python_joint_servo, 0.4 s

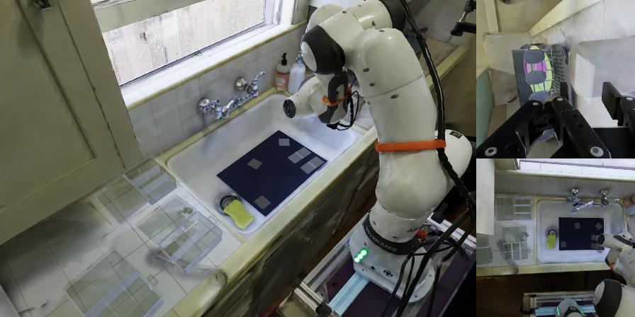R joints -1 41 -30 -119 -93 129 70, 436 -470 119, -10 -96 -28, 6 27 -96, 41. Camera -49 565 868, 51 -46 -73, -67 -74 0
arm.servo_j([-0.009, 0.722, -0.522, -2.070, -1.627, 2.256, 1.218])
arm.gripper.move(0.041)

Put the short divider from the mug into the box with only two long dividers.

arm.servo_j([-0.024, 0.742, -0.519, -2.046, -1.644, 2.269, 1.228])
